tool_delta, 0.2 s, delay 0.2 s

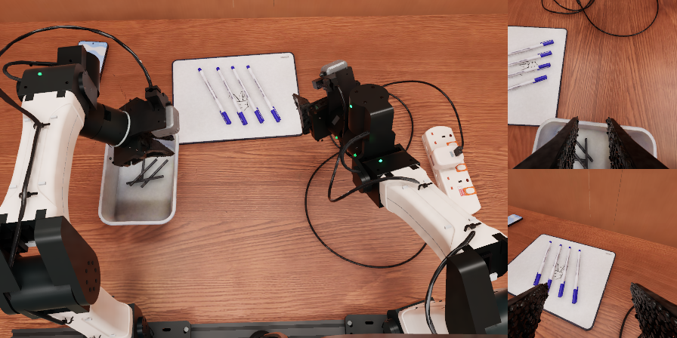R 113 721 429, -40 41 82, 90 0 43, 69. L -154 708 314, 64 77 5, 9 -1 -100, 23. Camera 905, 0 93 35, 100 0 0

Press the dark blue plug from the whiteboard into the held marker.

done
